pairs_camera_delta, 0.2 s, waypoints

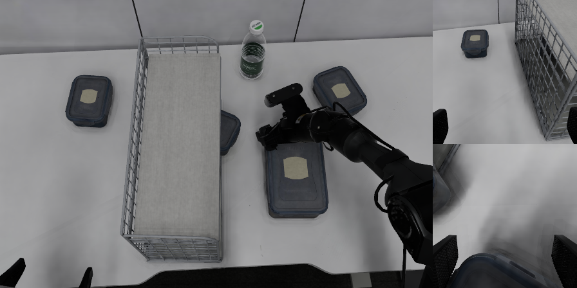R 136 -35 977, -33 -1 94, 87 -40 30, 78. L -250 198 654, 12 -59 80, 99 12 -6, 99. Camera 937, 0 -41 -91

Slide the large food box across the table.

R: position x=+12 y=+32 z=-4 rotation rx=-1.6 ry=-0.3 rz=-2.0 grip=-1
